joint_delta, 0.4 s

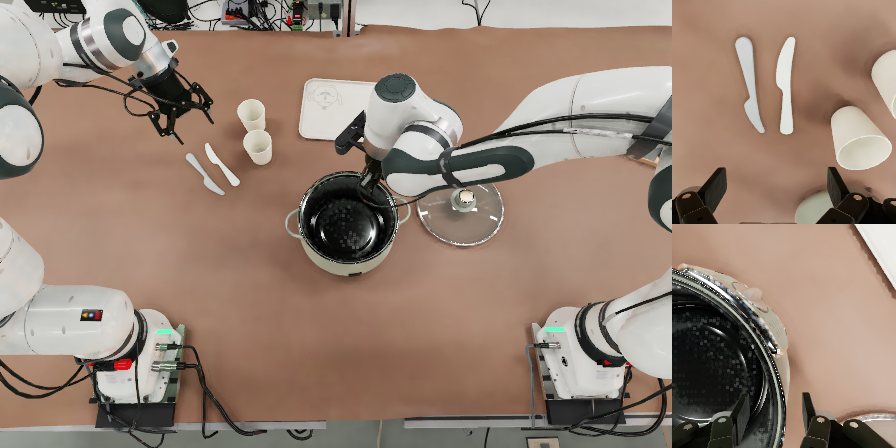R joints 35 23 19 -114 -9 134 8, 365 -45 125, -2 0 -100, 77 -64 -1, 50. L joints 0 17 -4 -115 -21 111 -33, 491 407 158, -35 -33 -88, 64 -77 4, 89. Camera -93 68 1033, 36 -1 -93, -1 -100 1

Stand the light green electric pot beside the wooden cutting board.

R508496492494497506506499 L496478504476516504483501
